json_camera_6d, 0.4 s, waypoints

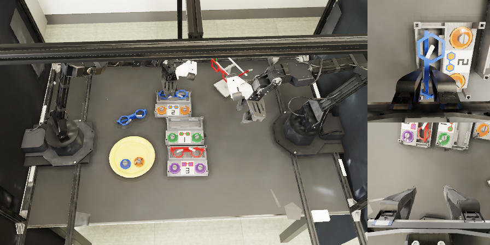R 198 -29 1125, -34 54 77, -15 -84 52, 51. L -45 -129 1392, 17 52 84, 0 85 -52, 7. Camera 1175, 0 -52 -86
{"right": {"position": [0.198, -0.029, 1.125], "rotation": [-0.926, -0.061, -0.372, -0.154, -0.840, 0.520], "gripper": 0.051}, "left": {"position": [-0.045, -0.129, 1.392], "rotation": [0.985, -0.087, -0.149, -0.004, 0.852, -0.524], "gripper": 0.007}}

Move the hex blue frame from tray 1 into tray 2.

{"right": {"position": [0.199, -0.028, 1.126], "rotation": [-0.921, -0.060, -0.385, -0.160, -0.842, 0.515], "gripper": 0.051}, "left": {"position": [-0.044, -0.122, 1.403], "rotation": [0.986, -0.085, -0.141, -0.002, 0.850, -0.526], "gripper": 0.000}}
